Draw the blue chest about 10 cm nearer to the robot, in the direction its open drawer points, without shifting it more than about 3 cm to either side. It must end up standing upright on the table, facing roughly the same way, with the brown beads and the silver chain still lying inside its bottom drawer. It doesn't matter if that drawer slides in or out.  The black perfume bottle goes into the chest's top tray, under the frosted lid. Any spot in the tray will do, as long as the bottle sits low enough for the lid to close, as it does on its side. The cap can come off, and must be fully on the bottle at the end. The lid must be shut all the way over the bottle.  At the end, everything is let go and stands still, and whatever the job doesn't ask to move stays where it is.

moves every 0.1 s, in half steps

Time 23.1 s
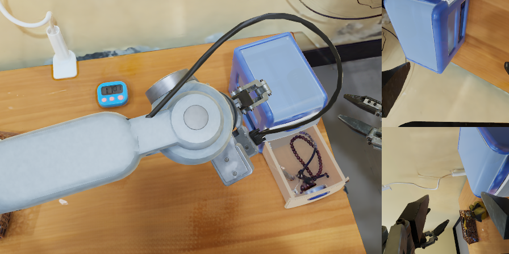C562 R567679354420515558511599491062e659634232 L521678353528580554418549470101e415619283

hold
hold
hold
hold
hold
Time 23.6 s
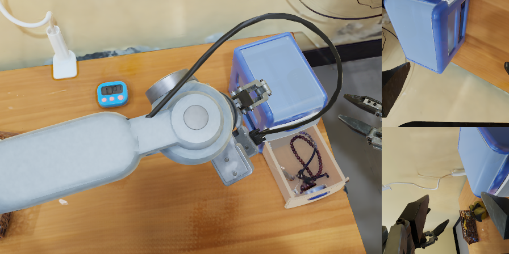C562 R567679354420515558511599491062e659634232 L521678353528580554418549470101e415619283

done
